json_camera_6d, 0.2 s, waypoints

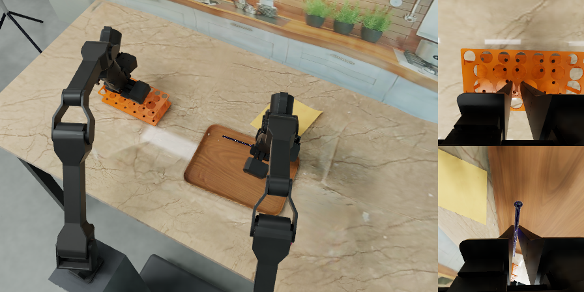R 112 6 1145, -18 18 97, -38 90 -23, 4. L -285 -162 1249, 11 31 95, 88 41 -24, 10. Camera 1036, 0 -52 -86
{"right": {"position": [0.112, 0.006, 1.145], "rotation": [0.910, 0.405, 0.093, -0.375, 0.897, -0.233], "gripper": 0.004}, "left": {"position": [-0.285, -0.162, 1.249], "rotation": [0.458, -0.860, 0.224, 0.882, 0.408, -0.237], "gripper": 0.010}}

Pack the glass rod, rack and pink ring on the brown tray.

{"right": {"position": [0.112, 0.018, 1.166], "rotation": [0.908, 0.408, 0.098, -0.377, 0.896, -0.235], "gripper": 0.000}, "left": {"position": [-0.285, -0.162, 1.249], "rotation": [0.457, -0.860, 0.225, 0.882, 0.407, -0.238], "gripper": 0.000}}
